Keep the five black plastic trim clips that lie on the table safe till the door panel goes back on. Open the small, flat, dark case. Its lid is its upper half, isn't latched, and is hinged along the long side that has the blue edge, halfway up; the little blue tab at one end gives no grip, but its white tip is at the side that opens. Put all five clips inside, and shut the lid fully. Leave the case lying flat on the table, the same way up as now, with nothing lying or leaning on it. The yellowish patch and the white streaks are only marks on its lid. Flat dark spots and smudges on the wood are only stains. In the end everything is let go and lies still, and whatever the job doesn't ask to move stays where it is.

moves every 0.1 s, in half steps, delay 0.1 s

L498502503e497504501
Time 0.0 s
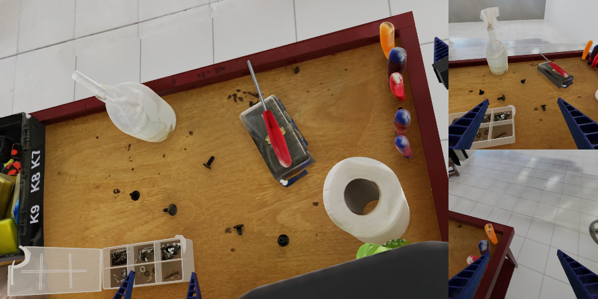C563 R515674336467558574592500540104e552670236 L400673255502526597600500497103e411613136

L494508510499496495500e493512505
L487516523497494489500e484522512
L485522535496492486500e476534518
L482528547494490483500e468544528
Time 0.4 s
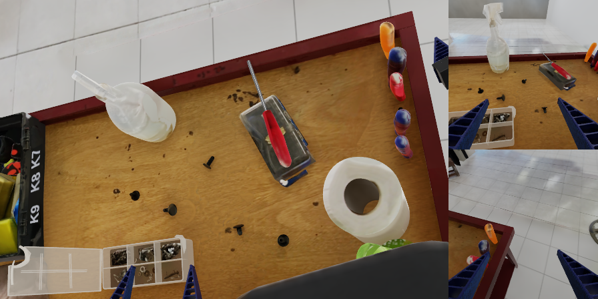C563 R515674336467558574592500540104e552670236 L398676258501527596600495501103e409616138

L486534557492492477500e463550537
L489536563490492473500e458554545
L494538570487492474500e456556553
L505536576484494472500e454556564
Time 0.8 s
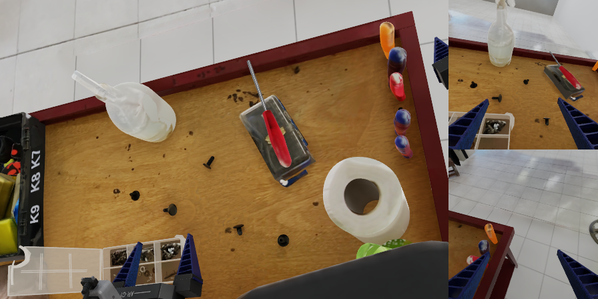C563 R515674336467558574592500540104e552670236 L395683270499534594597478509103e401626146

L516534578482496471500e451552574
L527530578479500472500e451544582
L536526574476502473500e452538588
L540518567475504474500e455528592
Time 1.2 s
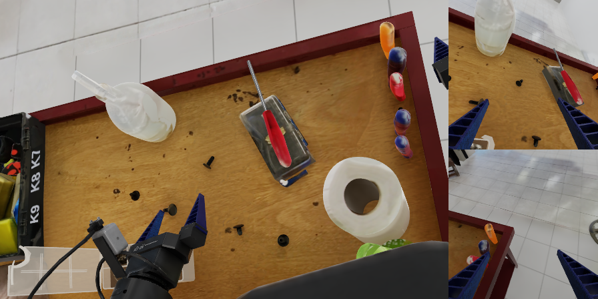C563 R515674336467558574592500540104e552670236 L399691285506548587590459517103e391636161

L544510560473506478500e457518595
L546502549470508483500e462508596
L546494540471510486500e465500593
L540486530474510490500e471492587
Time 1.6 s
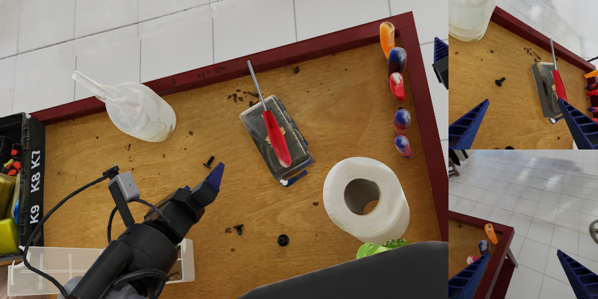C563 R515674336467558574592500540104e552670236 L409693296518564575583450523103e383640180

L535482520473510494500e475486580
L530478512474510497500e479482573
L524476507478508499500e484480565
L517478503481506501500e487480550
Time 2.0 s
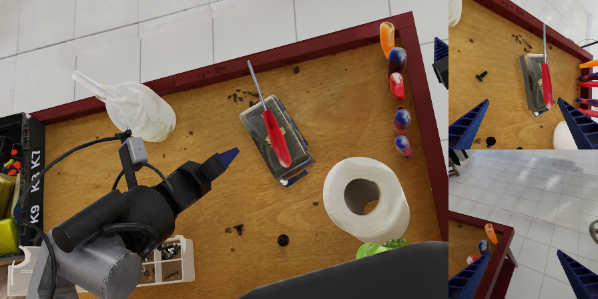C563 R515674336467558574592500540104e552670236 L417689299526576559583450527103e378637196

L513482498486504501500e491482541
L508484498490504501500e493484528
L504492498493502501500e497490517
Le498496508
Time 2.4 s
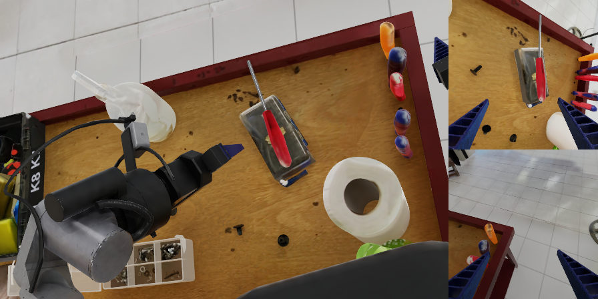C563 R515674336467558574592500540104e552670236 L419686299528581551584453529103e376634203

hold
hold
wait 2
L503504502e501502505
L512512507494500499500e505506524
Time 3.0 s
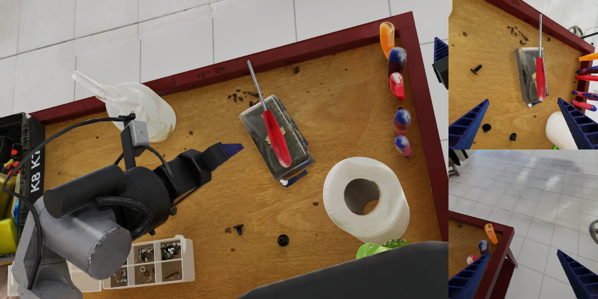C563 R515674336467558574592500540104e552670236 L419686299528582550584454530103e376634206

L526522515487502499500e513512549
L538528522483502502500e521514572
L550532526480504507500e530510589
L554530526477508512500e538502602
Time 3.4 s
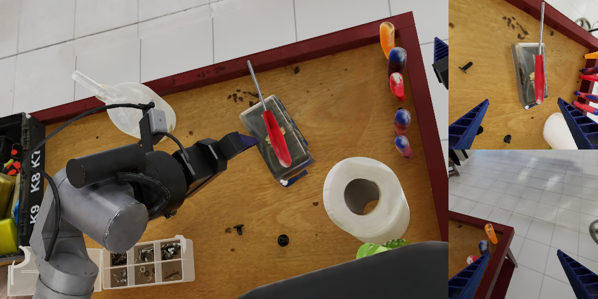C563 R515674336467558574592500540104e552670236 L427692302527588539585459534103e381635218

L551524527476508518500e548492610
L543516525476508526500e552480610
L535506524480508530500e556470603
L521496524486508533500e555464589
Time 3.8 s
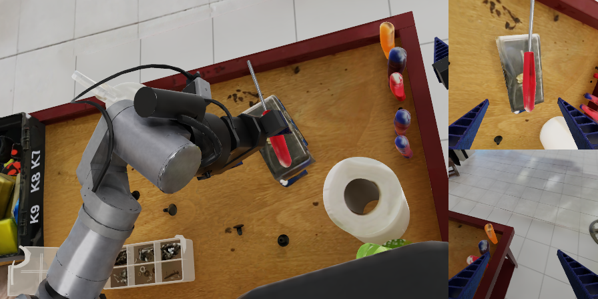C563 R515674336467558574592500540104e552670236 L436696307512597522592480535103e390632239

L509490521489506531500e552464571
L501488519494504527500e540470551
L498490512497502517500e524480530
L501496505499500506500e509492512
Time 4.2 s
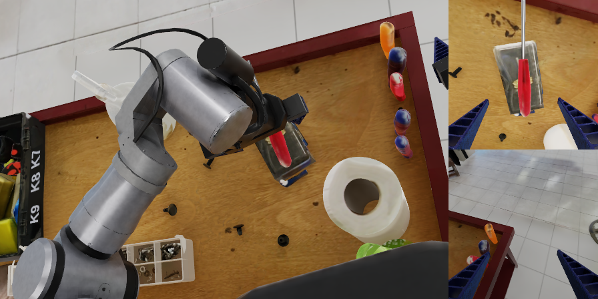C563 R515674336467558574592500540104e552670236 L437694310496599516595498532103e398627250

hold
hold
hold
hold
L502512501500500500463
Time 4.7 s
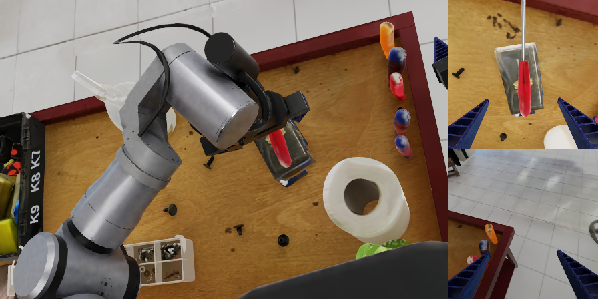C563 R515674336467558574592500540104e552670236 L437694310495599516595500533103e399627251

L503526502500500500463
L502534501500500500466
L501532498500500500484
L501530498500500500484
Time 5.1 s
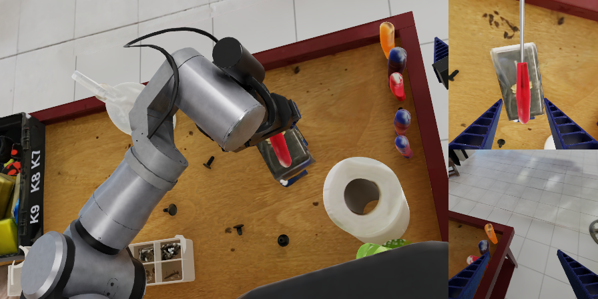C563 R515674336467558574592500540104e552670236 L437699311494599516594500533060e400628251

L500528500500500500489e500500500
L500522500500502500490e497496501
L497514501500500500495
L499508502500500500460
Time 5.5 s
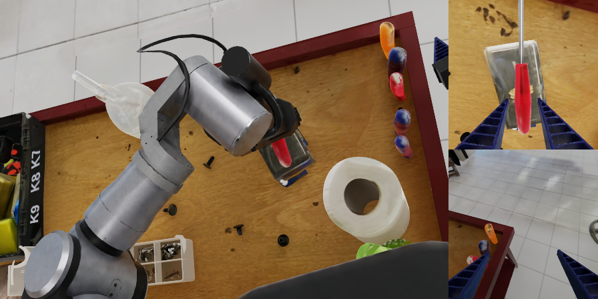C563 R515674336467558574592500540104e552670236 L437703310494599516595500533044e400629251

L500504500500500500460
L502502501500500500472
L500500500501500498480
L500500500501500498480
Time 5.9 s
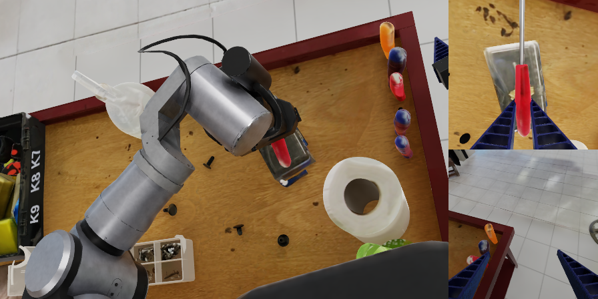C563 R515674336467558574592500540104e552670236 L437704310494599516594500533021e400629251

L500502500500500500479
L500492500
L500482500
L502470501
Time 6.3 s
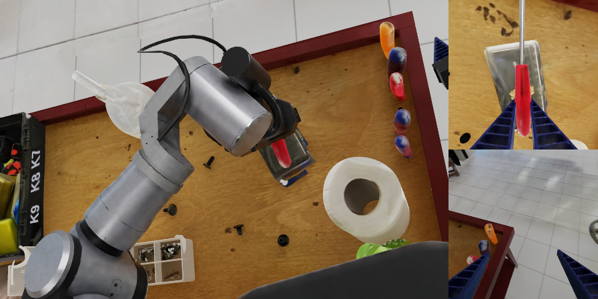C563 R515674336467558574592500540104e552670236 L437703310494599516594500533021e400629251

L501462503
L501474503
L499490502
hold
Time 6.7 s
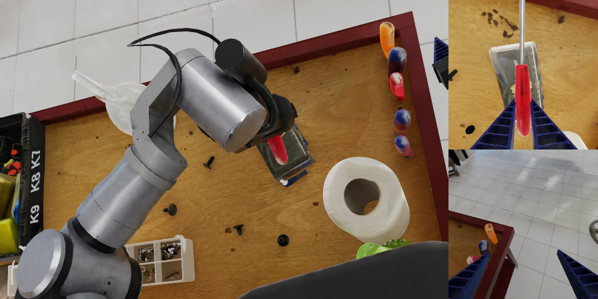C563 R515674336467558574592500540104e552670236 L437699310494599516595500533021e399626251

hold
L479504493502502501490
L458512485503504502490
L450518479
L456518473
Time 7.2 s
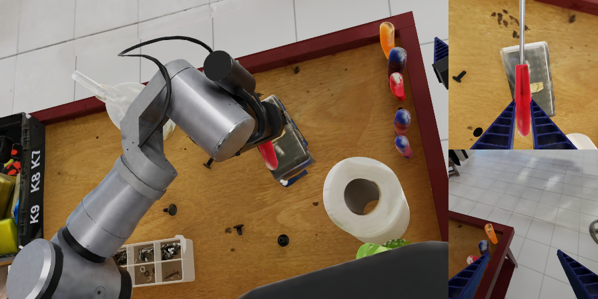C563 R515674336467558574592500540104e552670236 L432700308493598517595501531021e395627248

L458516469
L460516466
L462518465498498499490
L465520464
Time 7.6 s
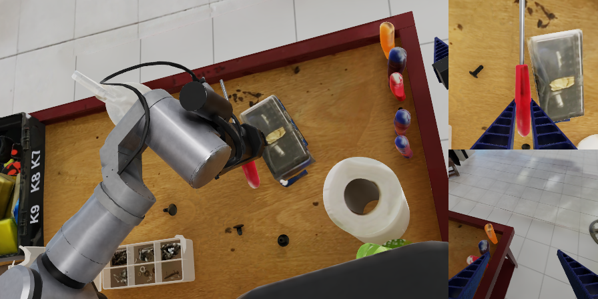C563 R515674336467558574592500540104e552670236 L423704302493598517595501532021e388627241

L478532474499498497490
L488546484
L495538493
L500526496
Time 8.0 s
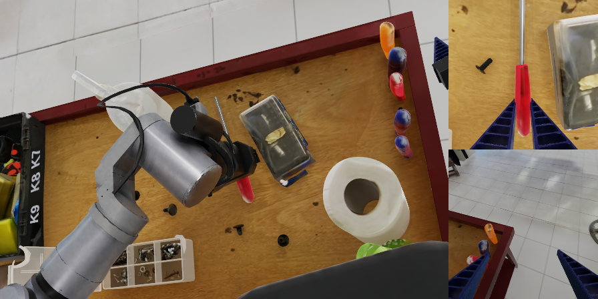C563 R515674336467558574592500540104e552670236 L418712297494599516594500533021e385629236

L502510501500502500514
L500504500500502500514
L500500500500500500516
L500500500500500500506
